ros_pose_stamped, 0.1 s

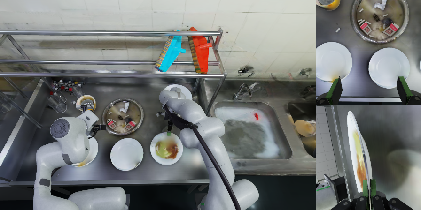R 476 -56 48, -77 17 -61, 61 -8 -79, 5. L 346 370 395, 46 0 -89, 4 -100 3, 88. Camera -97 35 1250, 57 -1 -82, -1 -100 0
right_pose: {position: {x: 0.4759, y: -0.0562, z: 0.0476}, orientation: {x: -0.683, y: -0.583, z: 0.267, w: 0.350}}
right_gripper: {position: 0.0050}
left_pose: {position: {x: 0.3463, y: 0.3698, z: 0.3954}, orientation: {x: 0.971, y: 0.024, z: 0.239, w: 0.007}}
left_gripper: {position: 0.0876}

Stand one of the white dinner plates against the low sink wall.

right_pose: {position: {x: 0.4650, y: -0.0658, z: 0.0977}, orientation: {x: -0.713, y: -0.563, z: 0.251, w: 0.334}}
right_gripper: {position: 0.0000}
